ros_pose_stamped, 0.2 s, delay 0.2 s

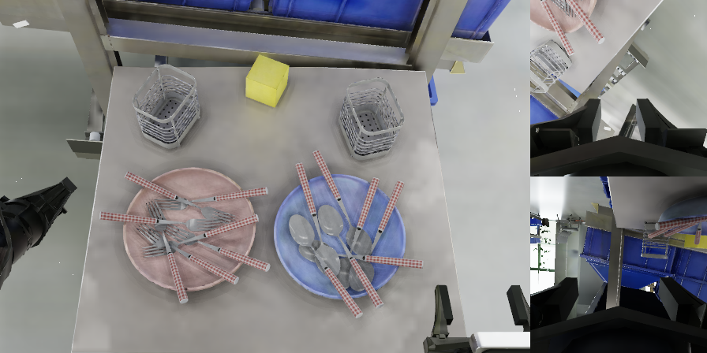R 186 -304 125, 98 -2 -21, 1 100 -8, 84. L 302 298 133, 65 1 -76, -49 77 -41, 37. Camera -2 8 860, 44 -3 -90, 1 -100 3
right_pose: {position: {x: 0.1863, y: -0.3041, z: 0.1248}, orientation: {x: -0.023, y: 0.776, z: -0.035, w: 0.629}}
right_gripper: {position: 0.0842}
left_pose: {position: {x: 0.3020, y: 0.2978, z: 0.1327}, orientation: {x: -0.320, y: 0.881, z: -0.114, w: 0.328}}
left_gripper: {position: 0.0369}

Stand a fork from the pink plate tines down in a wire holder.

left_pose: {position: {x: 0.3066, y: 0.2774, z: 0.1335}, orientation: {x: -0.465, y: 0.844, z: -0.146, w: 0.222}}
left_gripper: {position: 0.0360}
